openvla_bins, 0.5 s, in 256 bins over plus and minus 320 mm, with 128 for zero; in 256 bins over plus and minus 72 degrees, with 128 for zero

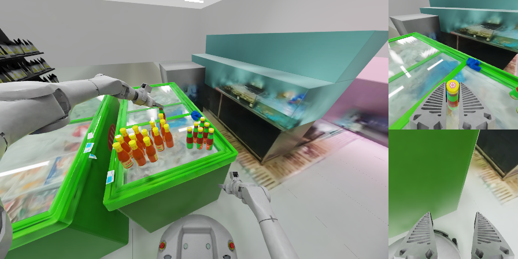R 241 411 823, -2 37 93, 100 0 2, 119. L -262 -177 864, 33 7 94, 90 29 -33, 34. Base. Camera 761, 0 -77 -64

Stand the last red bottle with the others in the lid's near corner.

128 128 128 128 128 128 252 134 120 128 129 126 125 0 128 128 128
